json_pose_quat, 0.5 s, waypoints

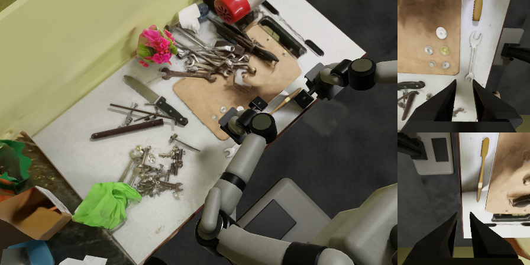R 332 -279 123, 0 0 -100, 100 -2 0, 24. L 410 -13 82, 0 -2 -100, -100 -5 0, 34. Camera 240 294 1238, 21 -19 -96, -67 -74 0
{"right": {"position": [0.332, -0.279, 0.123], "rotation": [0.002, 0.713, 0.701, 0.000], "gripper": 0.024}, "left": {"position": [0.410, -0.013, 0.082], "rotation": [0.006, 0.726, -0.688, 0.008], "gripper": 0.034}}

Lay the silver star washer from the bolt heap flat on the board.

{"right": {"position": [0.332, -0.279, 0.122], "gripper": 0.025}, "left": {"position": [0.342, 0.114, 0.115], "rotation": [-0.002, 0.730, -0.683, 0.000], "gripper": 0.033}}
